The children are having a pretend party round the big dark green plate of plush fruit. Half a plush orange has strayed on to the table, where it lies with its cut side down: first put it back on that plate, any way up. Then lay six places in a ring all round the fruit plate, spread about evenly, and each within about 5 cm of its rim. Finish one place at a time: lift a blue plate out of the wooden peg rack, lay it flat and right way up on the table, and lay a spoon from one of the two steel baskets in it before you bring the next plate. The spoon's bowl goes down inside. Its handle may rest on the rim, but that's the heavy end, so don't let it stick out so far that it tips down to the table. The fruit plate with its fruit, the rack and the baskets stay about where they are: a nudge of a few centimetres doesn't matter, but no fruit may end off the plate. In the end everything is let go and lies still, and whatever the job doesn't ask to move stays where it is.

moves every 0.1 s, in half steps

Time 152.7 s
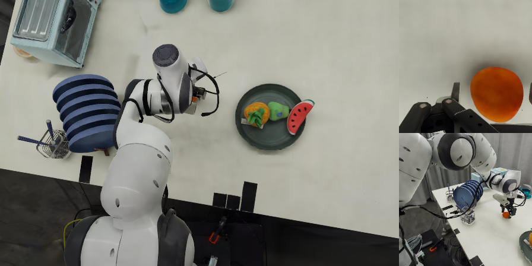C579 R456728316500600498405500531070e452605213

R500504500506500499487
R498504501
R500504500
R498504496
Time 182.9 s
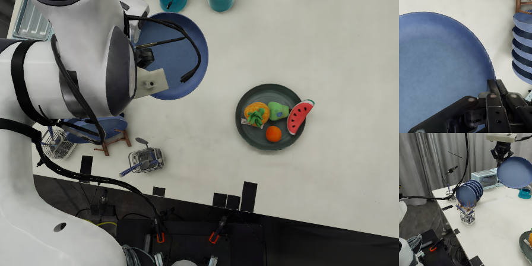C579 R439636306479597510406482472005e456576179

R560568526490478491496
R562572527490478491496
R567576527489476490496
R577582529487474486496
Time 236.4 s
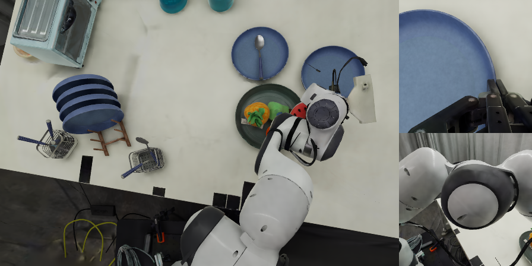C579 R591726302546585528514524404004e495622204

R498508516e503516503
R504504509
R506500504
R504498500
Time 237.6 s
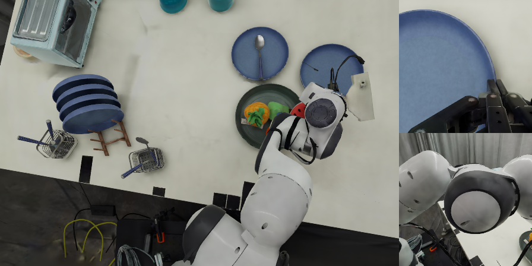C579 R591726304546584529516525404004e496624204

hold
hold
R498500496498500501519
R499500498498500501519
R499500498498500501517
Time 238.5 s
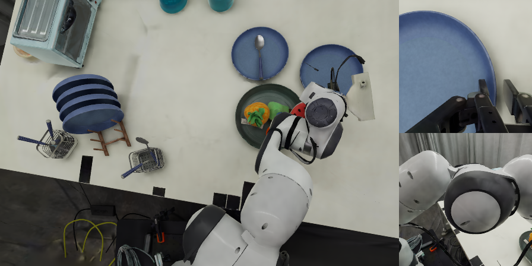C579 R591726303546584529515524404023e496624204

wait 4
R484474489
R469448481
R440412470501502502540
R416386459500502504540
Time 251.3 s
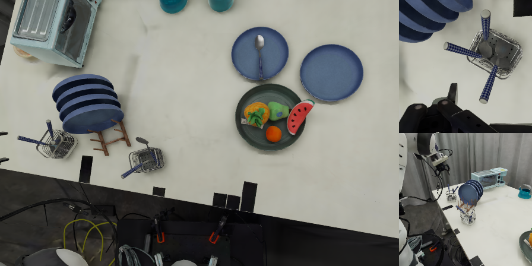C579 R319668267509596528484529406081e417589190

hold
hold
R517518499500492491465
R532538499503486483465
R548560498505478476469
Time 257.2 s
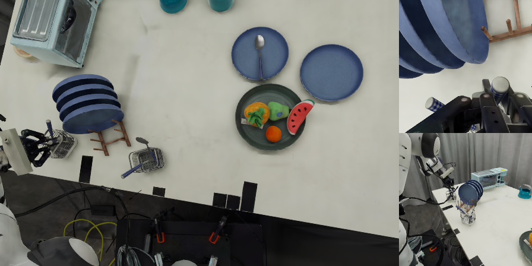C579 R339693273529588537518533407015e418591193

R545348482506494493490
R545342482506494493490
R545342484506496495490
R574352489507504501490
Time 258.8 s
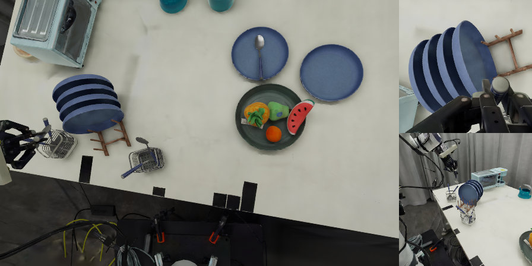C579 R364652271526589537503538407015e432572165

R509490496
R502494499
hold
R496504502
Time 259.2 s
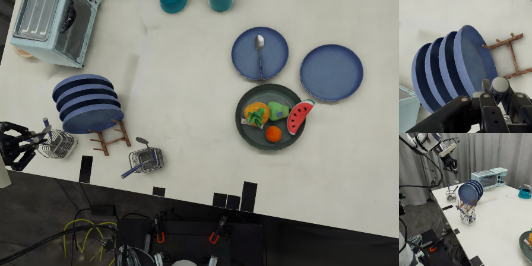C579 R365651271526589538503539408015e432571162

R497504503
R495504504
R495504504
R495502502
R495502502
R495502502
R495502502
R495500502
R495498502
R496498502
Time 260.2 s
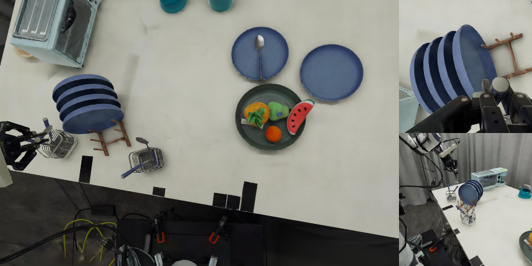C579 R365652271526589538503538408015e432571163

R496496502
R538474503503510507490
R581450505504518514490
R608438506507522516490
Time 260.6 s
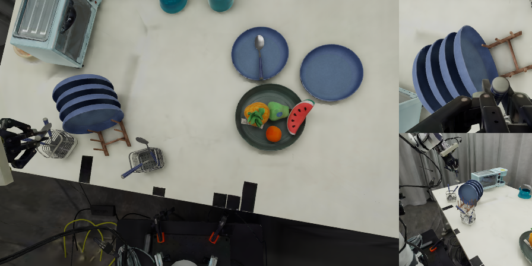C579 R369649273523590536496538407015e433571161

R621436501508522514490
R619446491509522511490
R592466481508518507490
R590476482508518507490
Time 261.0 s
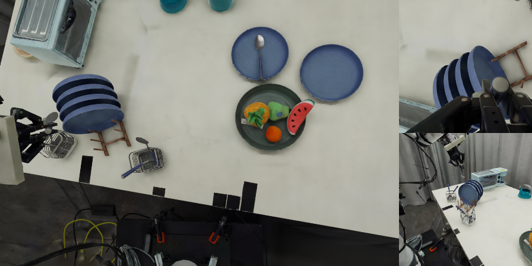C579 R383640275520591536484539409015e435569151

R593482483509518509490
R604482488508520512490
R591484488508516507490
R594486489506518508490
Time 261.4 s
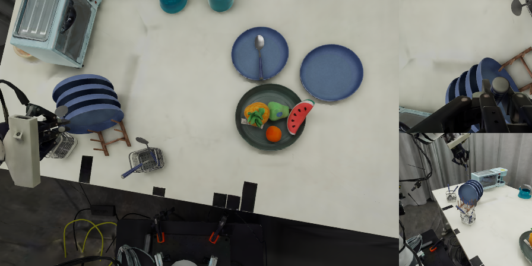C579 R395636276518592536473540412015e437568145

R594490489507518510490
R601492490508520512490
R587496489507516510490
R589500489507518510490
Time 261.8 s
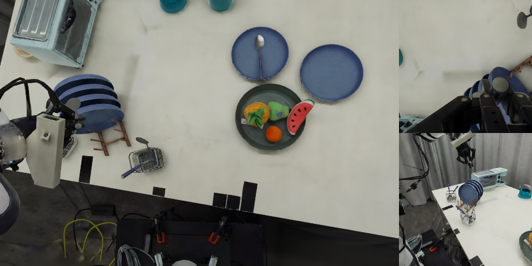C579 R407634277515592537463540416015e438568141

R592504490505520511490
R602506492506522513490
R585506490505516511490
R586510492507516510490
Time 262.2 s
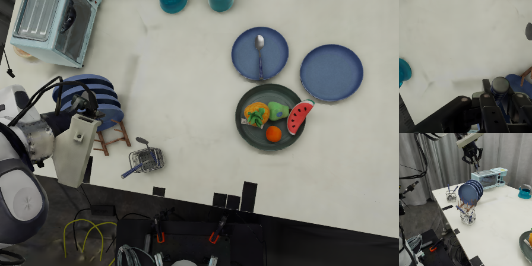C579 R419634279512592537452538421015e440568138

R586514492505518511490
R593518493506520513490
R579518491505518511490
R580522493505518511490
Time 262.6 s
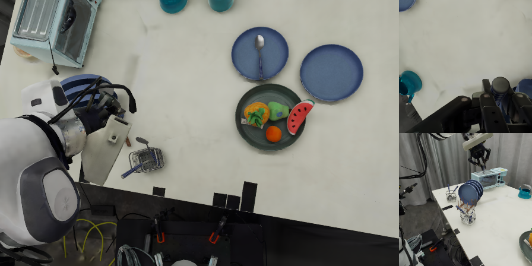C579 R431635281509592538443536427015e441568138

R583526494505518511490
R591530497506520513490
R575528495505516511490
R575532497505516511490
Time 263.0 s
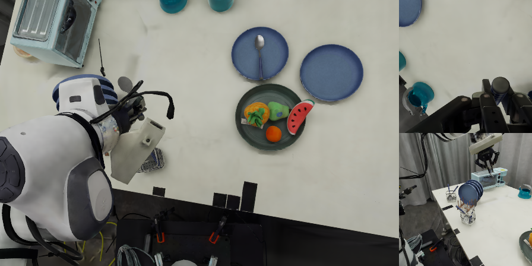C579 R443638283507592539434534433015e442568138

R574538500505516511490
R581546505504518514490
R567542503502514510490
R569546507502514510490
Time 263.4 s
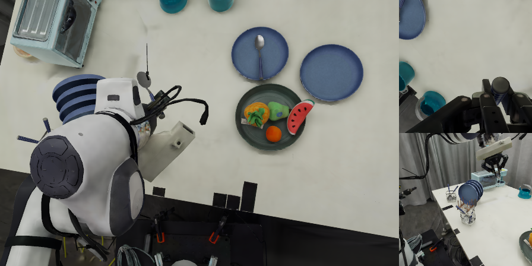C579 R454643284505591540427531439015e444568140

R569548508503516512490
R577554510504518514490
R566546506502514510490
R567548507502514510490
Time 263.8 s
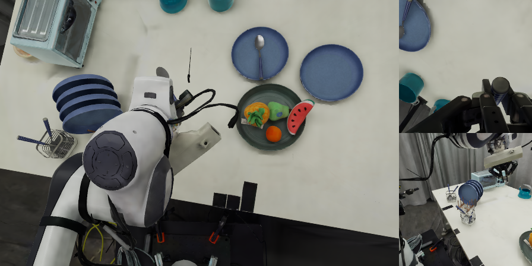C579 R465649287503591541420527446015e446567145

R568548509503516512490
R575552510504518514490
R564546506504514509490
R567546507502514510490
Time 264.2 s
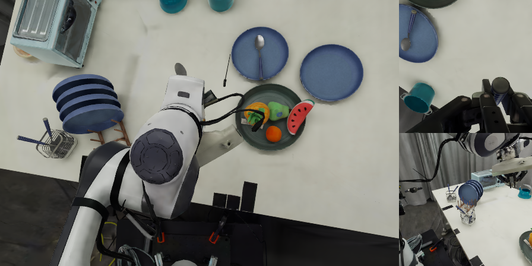C579 R475655289501590543415523453015e448568150

R568546509503516512490
R576548514504518514490
R565538513502514510490
R569538517502514510490
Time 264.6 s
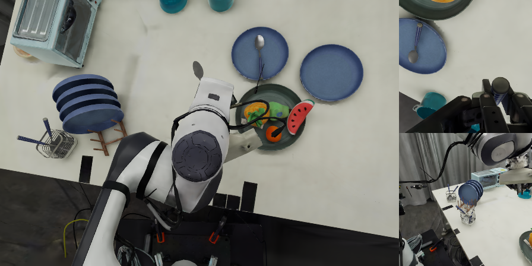C579 R485661291499590544410518461015e451568155

R573538520502516510490
R580542523503518512490
R567536518504514509490
R573538520502514510490
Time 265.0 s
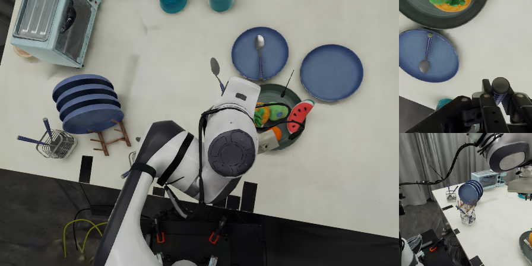C579 R496666293497589546406513469015e453570162

R575540521503516512490
R583542524504518514490
R570536519502514510490
R574536519502514510490
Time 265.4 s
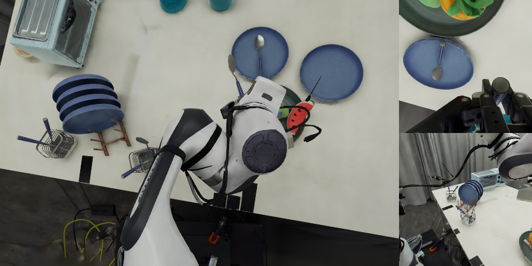C579 R506672295495588548403508477015e457572169

R575536521503516512490
R583540524504518514490
R572534518502514510490
R574536517501514513490
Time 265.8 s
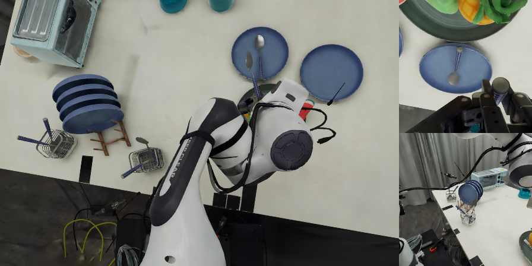C579 R517677298495586550401503485015e461575176

R574536519502516514490
R581538521503518516490
R569532517501514513490
R572534518502514514490
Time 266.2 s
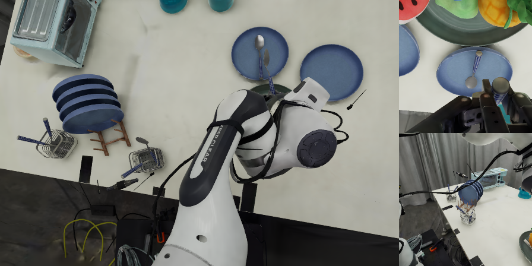C579 R528682300495585552400497494015e466580182

R573534520502514514490
R582536522503516516490
R569532517502512514490
R573532520503514516490
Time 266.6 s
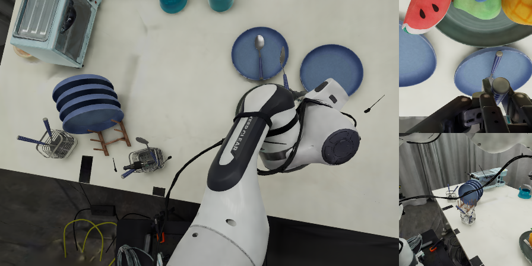C579 R539687302494584554400491502015e472585188

R575534521503516516490
R583534524504518518490
R569530522503516516490
R573532522503518516490
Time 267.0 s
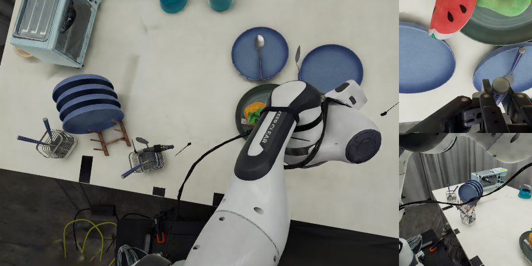C579 R550691305493583556401486508015e478591192

R577532525504520518490
R584532526505522520490
R570528524504518518490
R573530522504520518490e546566530
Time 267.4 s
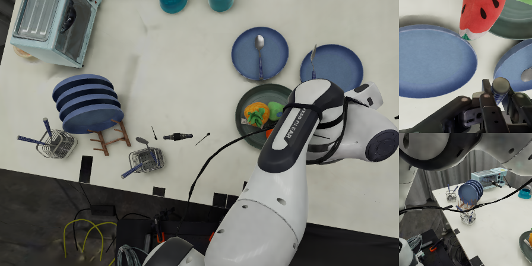C579 R561696307493581558403480516015e484599196

R577532525505520520490
R586536525503522521490
R573530520502518519490
R567546518501518517490
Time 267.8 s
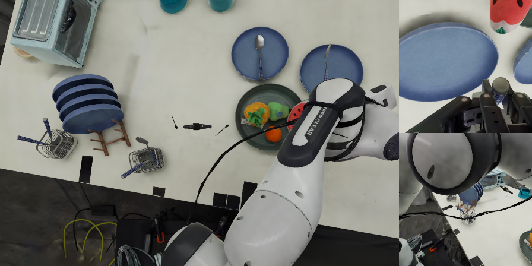C579 R571700309492579560407473523015e490608199

R563560518502516514490
R556562517501516513490
R543566514500512511490
R529562511500510511490
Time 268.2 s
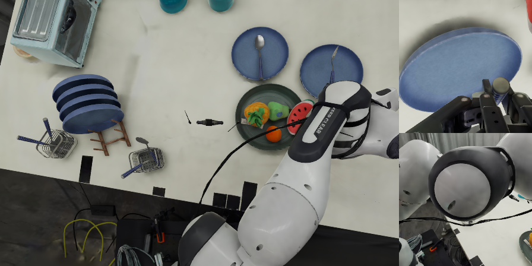C579 R577710311492579561409470528015e495617202

R519552509501508508490
R514540507501506508490
R513532505501506506490
R512524503502506505490
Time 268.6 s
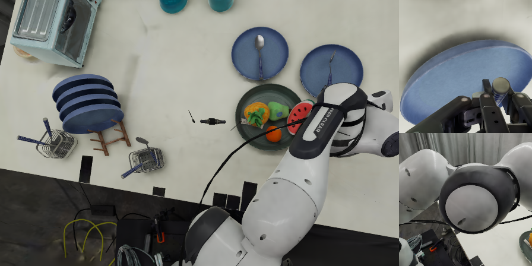C579 R578717312492579561410468529015e497623203

R512520503502506505490
R512518501502506505490
R513518501502504504490
R513518499
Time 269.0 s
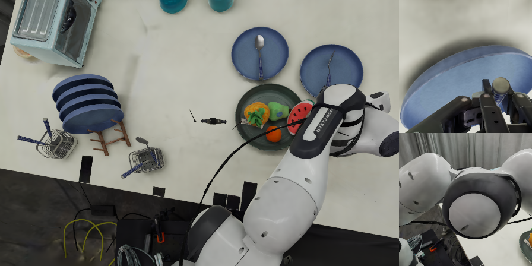C579 R578720312491579561410467529015e498626203

R513518499
R511512500
R511506500
R511502500
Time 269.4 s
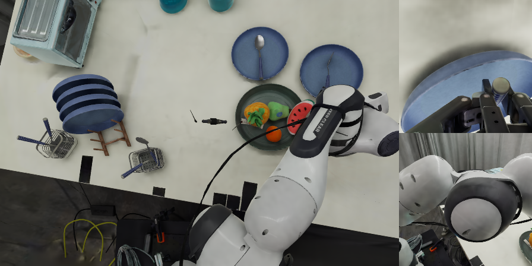C579 R578722312491579561410467529015e498627204

R511500500
R510500498
R508502499
R504502500
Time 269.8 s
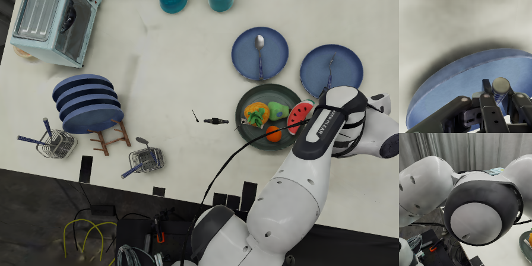C579 R580722311491578562411466529015e499628203

hold
hold
hold
hold
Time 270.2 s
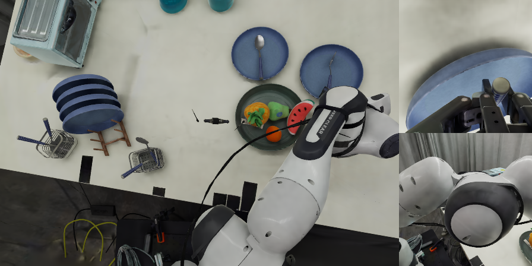C579 R580722312491578562411466530015e499628203

hold
hold
R499500498498502501518
R499500498500500500518
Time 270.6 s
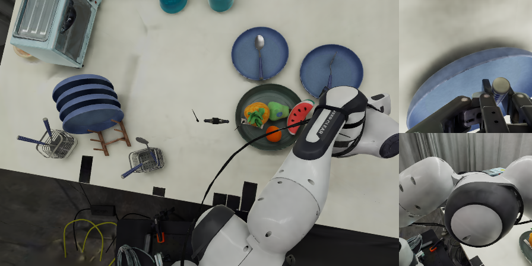C579 R580722312491578562411466530020e499628203

R499500498500500500517
R499500498499500498508
hold
hold
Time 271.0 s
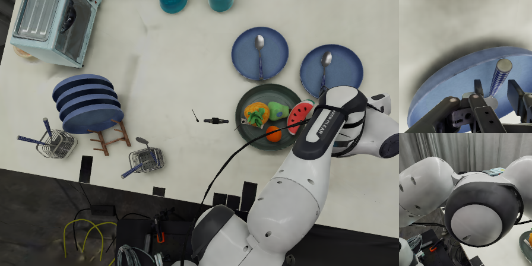C579 R580722312492578562411466530033e499628203

R497500497
R497502497
R498502496
R498502496
R498502496
R500472485
R500442476
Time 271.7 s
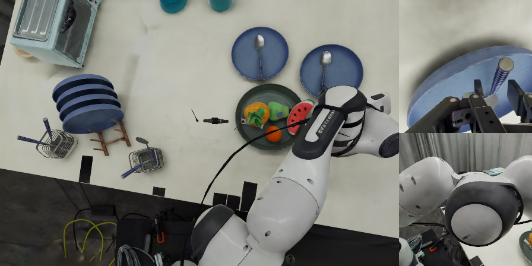C579 R580721312492578562411467531033e499627203

R480402461498500501508
R456370450499498503508
R414366444497498503505
R377374441497496503500
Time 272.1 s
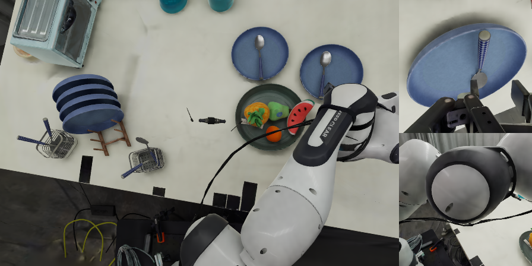C579 R578705309494577563411467531041e495614200

R389416449495496504500
R377428445495498504500
R371432442
R359424440
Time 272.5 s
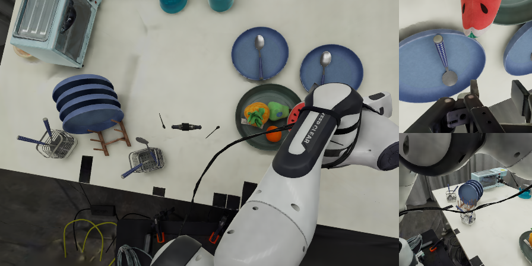C579 R563693305492578562411467531041e485598195

R349412441
R383430449
R380430448500500504500
R376430448
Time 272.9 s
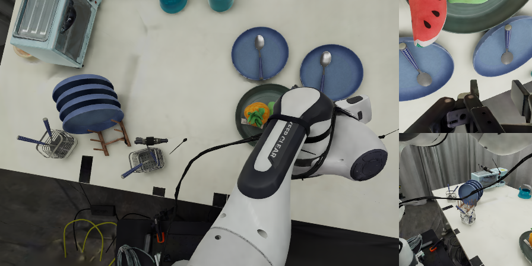C579 R546683301492578563411466530041e474585186

R378434452498500505500
R380436457
R385440459498498505500
R414456464
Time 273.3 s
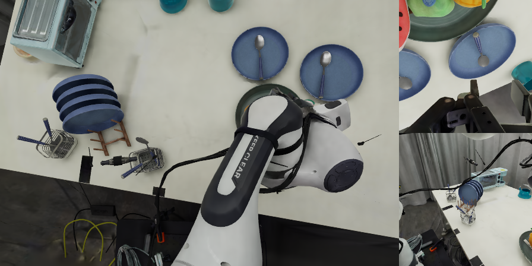C579 R531674298490577563412463530041e466577178

R416458465
R415458468
R406454470496498502500
R417460476
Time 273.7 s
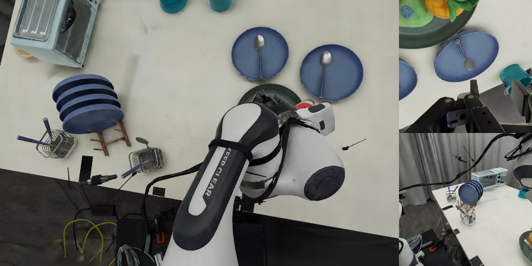C579 R520669296488577563412462530041e461573171

R414458475499498503500
R413458473
R406456472497498503500
R421462474
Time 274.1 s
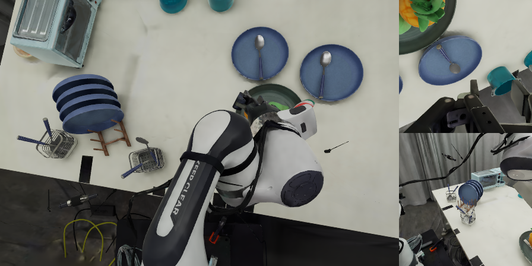C579 R509663294486577563413460529041e457571164

R416460474
R414460475499500503500
R405458474
R421466476
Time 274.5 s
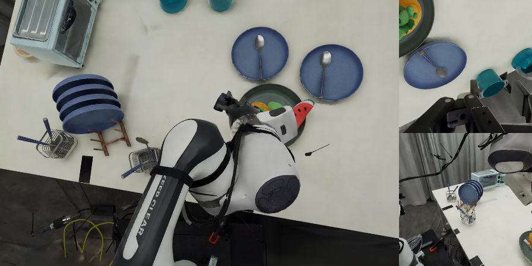C579 R498658293485576563414458530041e453569157

R419464475499498503500
R414464475
R408462475497498503500
R422468478
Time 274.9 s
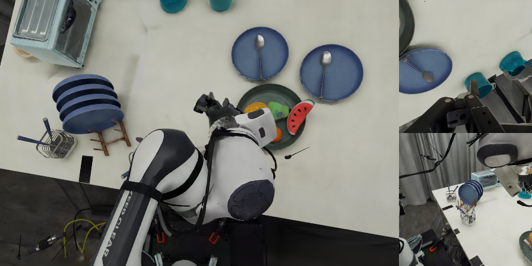C579 R486653292482576563415456529041e449568151

R418468478499498503500
R415468477
R407466478499498503500
R423470480
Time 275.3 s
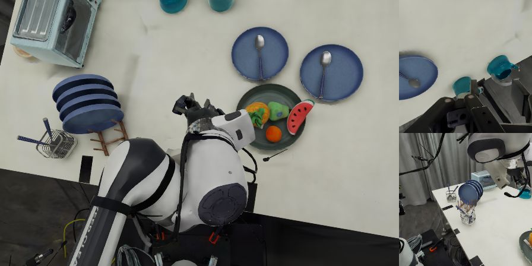C579 R474649290480575563416454528041e446568146

R420470479499500503500
R419470479499500503500
R410470479499500503500
R424474481
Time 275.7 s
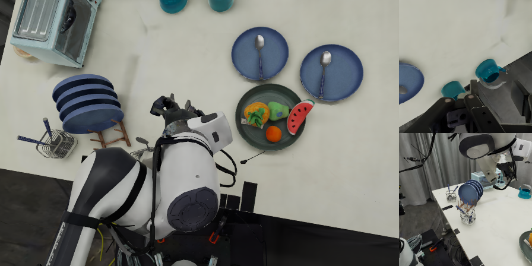C579 R463645290477574563418451528041e444568141

R421474480499498503500
R419474479
R410472481500498504500
R426478481
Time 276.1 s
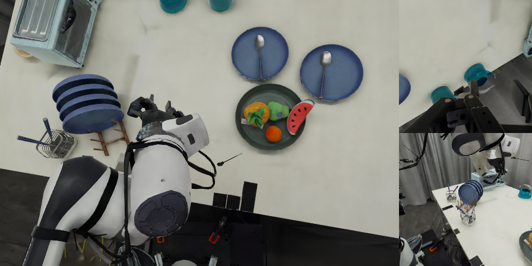C579 R451641289475573563419449527041e441568137

R421480480500500504500
R419482479499500507500
R405484479500500509500
R421486480499498507500
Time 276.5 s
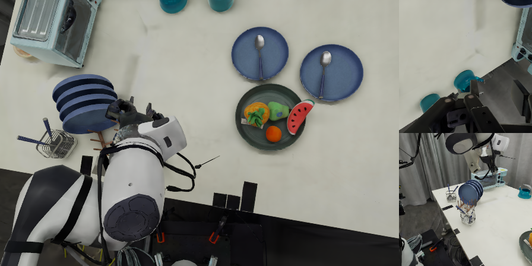C579 R439639287472573563421446527041e440568134

R419490479500498511500
R416494478501500513500
R405498479502500514500
R421500480500500511500
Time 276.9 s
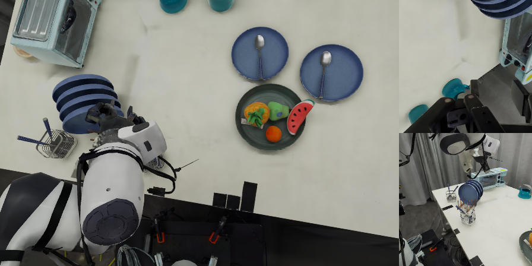C579 R427638286466570563424440526041e439569132

R418508478502498514500
R417514476502498519500
R410520475503496521500
R427518478502496514500
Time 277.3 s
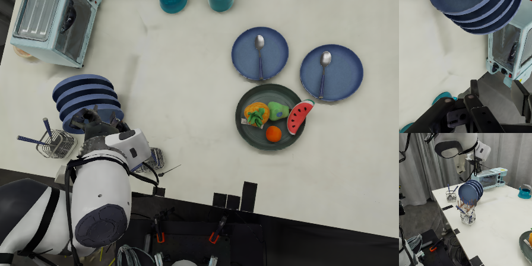C579 R415640283459566563432432527041e440569131

R429526479503494516500
R426534481504494518500
R419544481505494522500
R437540487503494516500
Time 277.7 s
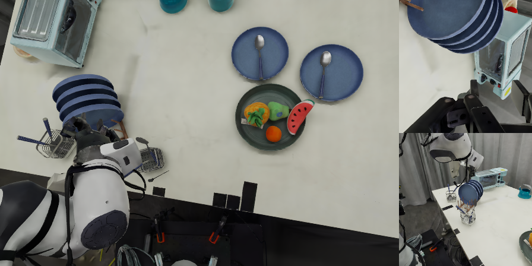C579 R404645280451560563440424525041e441569132

R440546488504494518500
R442552489505494522500
R434560486505492526500
R447550489505492520500
